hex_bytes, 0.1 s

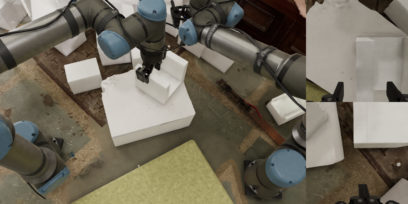R 149 911 735, -17 99 -3, -15 0 99, 0. L 13 812 514, 1 100 0, 59 0 81, 64. Camera 1106, 2 90 44, 100 -2 0

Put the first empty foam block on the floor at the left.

800800800800800800FFF80080080080080080044A
